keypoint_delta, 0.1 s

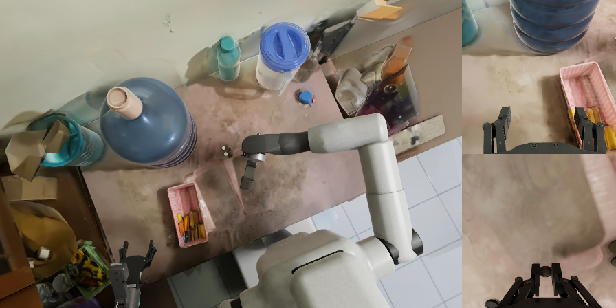R 76 1189 122, -1 100 0, -98 -1 18, 14. L -296 971 -177, -4 59 81, 100 1 4, 72. Camera 1226, -1 99 11, 100 1 0

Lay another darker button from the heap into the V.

R567502488488500505514500494
